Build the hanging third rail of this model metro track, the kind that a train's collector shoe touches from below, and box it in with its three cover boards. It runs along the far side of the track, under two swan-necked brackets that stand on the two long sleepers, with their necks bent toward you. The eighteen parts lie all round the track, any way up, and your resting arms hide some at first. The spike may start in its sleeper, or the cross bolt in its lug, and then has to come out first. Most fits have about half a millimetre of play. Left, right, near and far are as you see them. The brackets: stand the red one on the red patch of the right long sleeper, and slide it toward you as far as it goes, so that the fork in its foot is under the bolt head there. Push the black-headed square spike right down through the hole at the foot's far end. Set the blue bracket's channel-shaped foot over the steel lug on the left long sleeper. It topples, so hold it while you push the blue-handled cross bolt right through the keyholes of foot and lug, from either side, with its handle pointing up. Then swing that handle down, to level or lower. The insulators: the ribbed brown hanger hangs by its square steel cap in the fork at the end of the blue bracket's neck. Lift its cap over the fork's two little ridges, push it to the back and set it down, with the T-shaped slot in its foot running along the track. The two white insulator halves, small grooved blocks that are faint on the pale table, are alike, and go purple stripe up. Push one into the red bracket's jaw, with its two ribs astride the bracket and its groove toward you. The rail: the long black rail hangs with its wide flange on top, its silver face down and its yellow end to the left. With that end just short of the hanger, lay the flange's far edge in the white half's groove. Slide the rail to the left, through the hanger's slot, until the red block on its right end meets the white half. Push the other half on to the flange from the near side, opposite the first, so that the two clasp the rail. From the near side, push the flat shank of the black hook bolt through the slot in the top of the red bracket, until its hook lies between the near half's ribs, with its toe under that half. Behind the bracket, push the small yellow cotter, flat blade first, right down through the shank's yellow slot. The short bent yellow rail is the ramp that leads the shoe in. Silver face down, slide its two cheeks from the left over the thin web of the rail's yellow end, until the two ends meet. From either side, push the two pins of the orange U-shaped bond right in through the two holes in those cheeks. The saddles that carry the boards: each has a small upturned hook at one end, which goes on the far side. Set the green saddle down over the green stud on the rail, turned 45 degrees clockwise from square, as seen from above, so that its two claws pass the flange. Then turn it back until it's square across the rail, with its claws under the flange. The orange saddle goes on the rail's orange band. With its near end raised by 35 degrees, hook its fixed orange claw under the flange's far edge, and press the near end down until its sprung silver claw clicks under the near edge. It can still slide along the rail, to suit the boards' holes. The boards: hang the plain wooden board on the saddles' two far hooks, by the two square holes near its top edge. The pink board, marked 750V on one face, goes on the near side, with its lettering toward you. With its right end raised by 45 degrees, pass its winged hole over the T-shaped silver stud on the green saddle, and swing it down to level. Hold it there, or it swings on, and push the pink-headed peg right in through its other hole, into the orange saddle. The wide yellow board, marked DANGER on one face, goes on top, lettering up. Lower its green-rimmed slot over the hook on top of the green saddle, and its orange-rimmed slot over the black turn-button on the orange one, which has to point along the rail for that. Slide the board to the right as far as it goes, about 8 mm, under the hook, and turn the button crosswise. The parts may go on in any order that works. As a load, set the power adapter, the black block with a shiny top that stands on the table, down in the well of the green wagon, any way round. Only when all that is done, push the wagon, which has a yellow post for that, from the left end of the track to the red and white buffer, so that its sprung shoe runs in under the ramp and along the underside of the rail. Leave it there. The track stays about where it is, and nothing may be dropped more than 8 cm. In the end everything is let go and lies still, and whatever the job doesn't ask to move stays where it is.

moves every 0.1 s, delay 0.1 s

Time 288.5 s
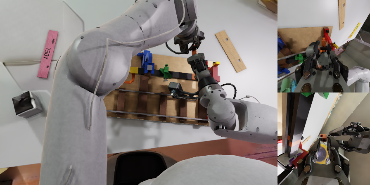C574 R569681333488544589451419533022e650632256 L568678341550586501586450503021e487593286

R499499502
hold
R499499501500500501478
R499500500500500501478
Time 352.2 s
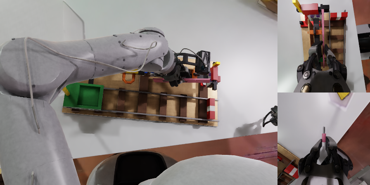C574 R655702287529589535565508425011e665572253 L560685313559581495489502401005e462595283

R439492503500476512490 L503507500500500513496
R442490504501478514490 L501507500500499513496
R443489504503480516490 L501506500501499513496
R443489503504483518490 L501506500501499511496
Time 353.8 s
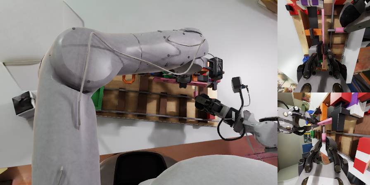C574 R572690299429544556552586498011e660595265 L561690313526597497491500400005e481591286

R498499502
hold
hold
R499499502
R499498504
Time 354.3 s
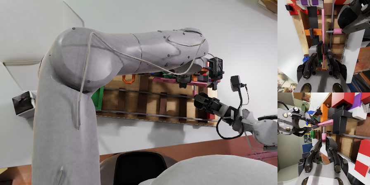C574 R571690300429544556551586498011e659595265 L561690313526597497491500400005e481591287

R499498504
R500499504
R500500503
R500499503
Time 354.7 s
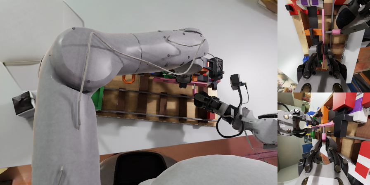C574 R571690301429543556551586498011e659595265 L561690313526597497491500400005e481591287

R500499502
hold
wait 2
R500500503
R500500504
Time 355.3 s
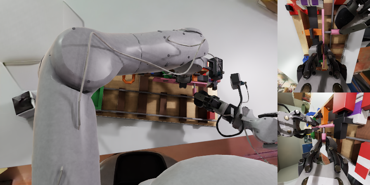C574 R571689301429543556551586498011e659595266 L561690313526597497491500400005e481591287

R500500505
R500500505
R500500505
R500500505
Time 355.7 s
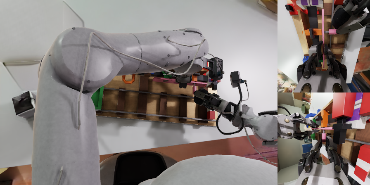C574 R571689303429543556551586498011e659595266 L561690313526597497491500400005e481591287

R500500503
hold
hold
hold
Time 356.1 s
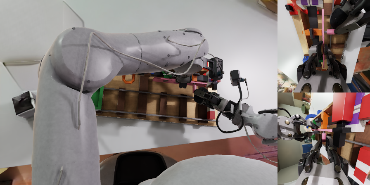C574 R571690304429543556551586498011e658595266 L561690313526597497491500400005e481591287

R500499502 L500500501500500500514
R500499503 L500500501500500500509
R500499505 L500500501500500500506
R500500505
R500500504
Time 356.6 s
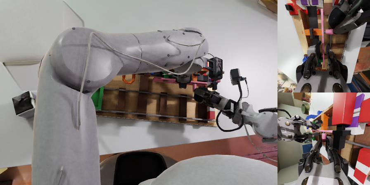C574 R571689305429544556551586498011e658594266 L561690313526597497491500400013e481591287

R500500504
R500500502
hold
hold
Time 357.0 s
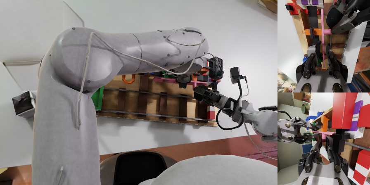C574 R572689307429543556551586498011e658594267 L561690313526597497491500400013e482590287

hold
Le507487501
Le515475501
L499499503e520470500
L498500503e524469498
L498500503e527468496
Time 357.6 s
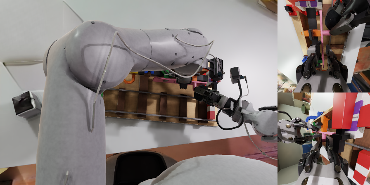C574 R572689307429543556551586498011e658594267 L562690312526596497491499400013e487584287

L497499504e531467494
L497499504
L497499504
L498499504
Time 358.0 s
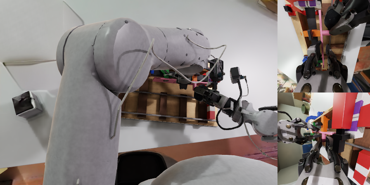C574 R572689307429543556551586498011e658594267 L562690312525597497490499401013e494577286

L500498503
L499499502
hold
hold
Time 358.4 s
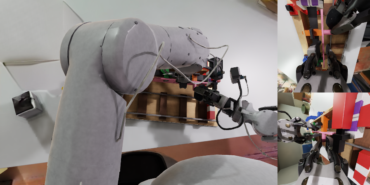C574 R572689307429543556551586498011e658594267 L561690313526597497491500400013e495575285

hold
hold
hold
hold
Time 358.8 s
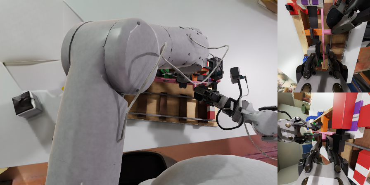C574 R572689307429543556551586498011e658594267 L561690313526597497491500400013e496575285

R500500500501500500514
R500500500501500500512
R500500500500500500508
hold
hold
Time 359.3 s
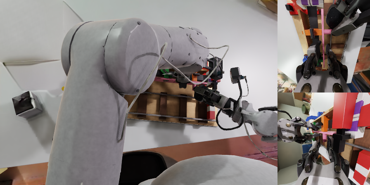C574 R571689307429543556551586499022e658594267 L561690313526597497491500400013e496574285

hold
R502499498 L499496500
R504498495 L498492500
R507497492 L497487501
R510496491 L495484502
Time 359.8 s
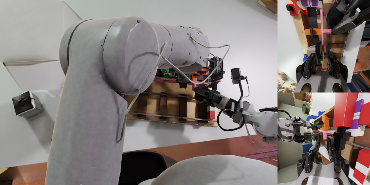C574 R572688305429543556551586499022e659594266 L561688313526597497491499400013e495573285

R514496490 L491483502
R517497489 L488483502501499500500
R530503490499501498500 L477483501502492499500
R542507492498501497500 L467482500503487499500
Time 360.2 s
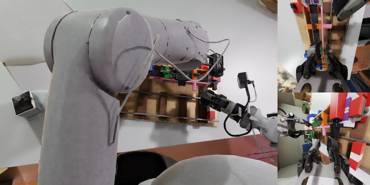C574 R579687300429544555552586499022e664590259 L555681313527596500496501400013e488565283

R554513499497502491509 L453483498503482499512
R561516505496502486509 L445484497503477498512
R563515511495502485514 L440487494502476498520
R564515515495502484510 L440489493502476498514
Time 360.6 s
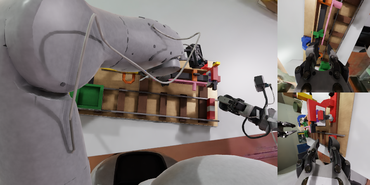C574 R599693299436556552563578494031e668585252 L537675313527596511522505403027e473557279

R563513518495502484514 L440491491501476497521
R562512519494501484509 L441493490500475497515
R562510521493501484513 L441496489500475498521
R562508522493501484509 L441497487500476497514e451501466
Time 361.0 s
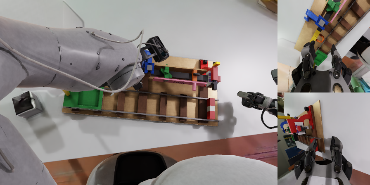C574 R624699305451574547578561485048e667577252 L512672310524594523556506417052e453552270

R562506521493500484514 L441500485499475497521e453504463
R563505520492500484510 L442502485499474497514
R564504517491500485514 L443504484498475498521
R563503515491499486509 L442505483497475498514
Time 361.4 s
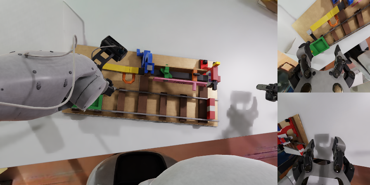C574 R650702312469588536589540478065e663574257 L487672304518594529582503442078e435553255

R564502511490499486509 L442507483497475498521
R564502508490499486505 L443509482498474499514
R565502504489498486500 L444512481498474499509
R565503501488498487500 L445513482497475499500
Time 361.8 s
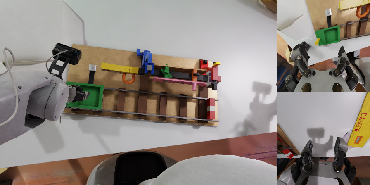C574 R676703315486597521595519475075e660577262 L463676297508595531597500476100e423557239

R559505499490498489500 L443514483497475499500
R555507497491498490500 L443515484497475500500
R541508496494499493500 L448516484497477500500
R528509497498499497500 L453516486498479500500
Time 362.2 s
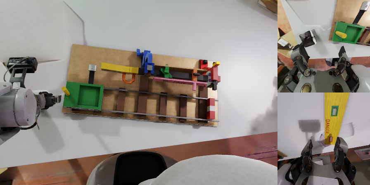C574 R699705313500600507597502476075e658588267 L441682290498596527599498511102e419560229

R515510497 L465515490499486500500
R511510496 L475513493499492501500
R505506497 L485510496499497500500
R502502498 L491510497
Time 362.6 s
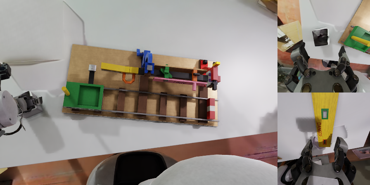C574 R704708313501600506597501476075e658596267 L428687287494597525596499529102e417562226

L496506498
L500503499
hold
L500502498
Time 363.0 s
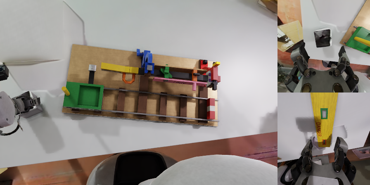C574 R704708313501600506597500476075e658597266 L426689287494597525596499529102e417564226

L499501498
L500501498
hold
hold
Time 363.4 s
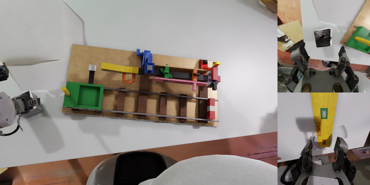C574 R705708313501600506597500476075e658597266 L426689287494597525596499529102e416565227

R501507498 L499511504494496498500
R500513497500501499500 L497521508489493496500
R499516498 L497525512490492495500
R498515500 L498527509490492495500
R499512501 L500524503493496498500
